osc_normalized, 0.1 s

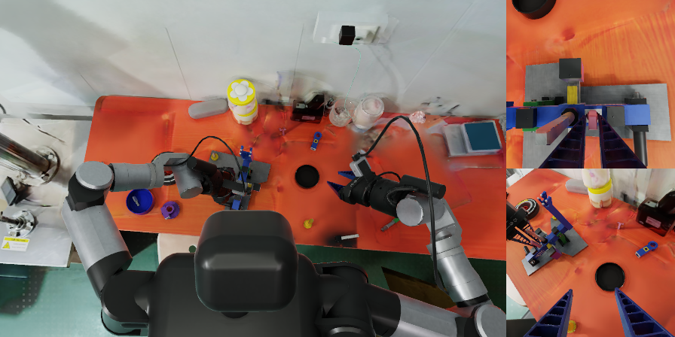R 330 -287 251, 52 58 -63, 64 -75 -17, 50. L 343 15 72, 4 -53 -84, -94 27 -21, 16. Camera 41 -34 1244, 31 0 -95, -1 -100 0

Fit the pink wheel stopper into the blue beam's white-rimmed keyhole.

[0.000, 0.000, 0.000, 0.000, 0.000, 0.000, 0.03, -0.012, 0.042, 0.078, 0.000, 0.000, 0.000, 0.70]
